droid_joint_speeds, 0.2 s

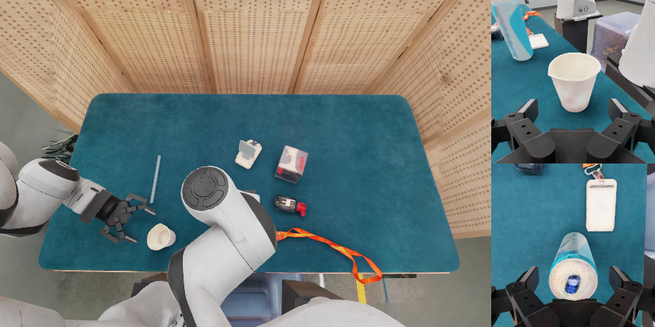R joints 18 -9 31 -153 8 145 89, 272 60 137, 1 0 -100, -100 1 -1, 84. L joints 4 22 34 -144 -33 99 136, 226 319 67, -34 -79 -51, -92 40 -1, 85. Camera 196 -7 761, 36 4 -93, 9 -100 -1

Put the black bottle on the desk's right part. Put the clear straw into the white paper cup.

[0.01, -0.26, -0.06, 0.03, 0.14, -0.28, -0.14, 0.01, -0.12, -0.27, -0.04, 0.04, 0.24, 0.21, 0.04, 0.47]
